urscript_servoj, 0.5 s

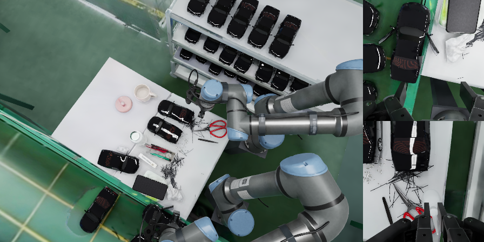R joints -68 -70 -130 -69 90 21, 349 -214 168, 0 -1 -100, 0 -100 1, 13. L joints -40 -60 -126 -84 90 42, 277 334 233, 0 0 -100, 12 -99 0, 74. Camera 352 75 1212, 7 -18 -98, -92 -40 0
servoj([-1.1926, -1.2250, -2.2705, -1.2129, 1.5704, 0.3626]) # right
rq_move(218) # right
servoj([-0.7007, -1.0398, -2.1988, -1.4721, 1.5732, 0.7284]) # left
rq_move(39) # left

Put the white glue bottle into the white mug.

servoj([-1.2386, -1.4399, -2.0378, -1.2301, 1.5713, 0.3161]) # right
rq_move(255) # right
rq_move(37) # left
